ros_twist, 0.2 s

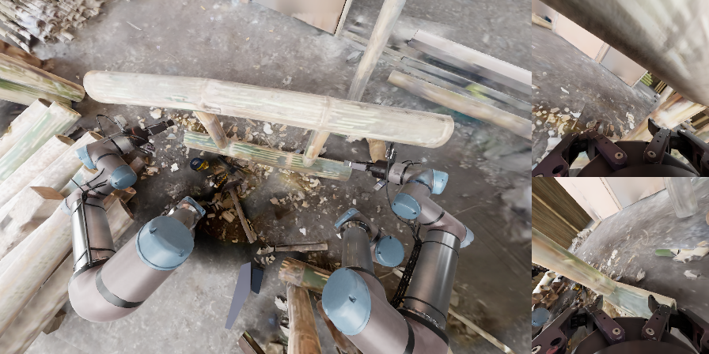R 369 -344 190, 42 64 -64, 25 -76 -60, 88. L 484 457 285, 71 -58 -40, -27 -75 60, 88. Camera 82 7 969, 25 3 -97, 5 -100 -2

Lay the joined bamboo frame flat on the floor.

right_twist: {linear: {x: -0.001, y: 0.055, z: 0.018}, angular: {x: -0.15, y: -0.11, z: -0.06}}
right_gripper: {position: 0.087}
left_twist: {linear: {x: -0.015, y: -0.053, z: 0.017}, angular: {x: 0.15, y: -0.11, z: 0.04}}
left_gripper: {position: 0.087}
